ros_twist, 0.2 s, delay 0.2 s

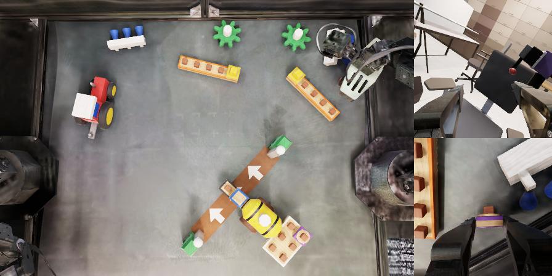R 242 -363 21, 1 1 -100, 81 -59 0, 31. L -336 265 205, -85 -51 15, -37 78 51, 64. Camera -6 -8 861, 12 1 -99, 0 -100 -1

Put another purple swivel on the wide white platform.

right_twist: {linear: {x: 0.010, y: 0.032, z: 0.056}, angular: {x: 0.01, y: -0.03, z: 0.07}}
right_gripper: {position: 0.000}
left_twist: {linear: {x: 0.021, y: -0.058, z: 0.004}, angular: {x: 0.08, y: 0.07, z: 0.11}}
left_gripper: {position: 0.034}
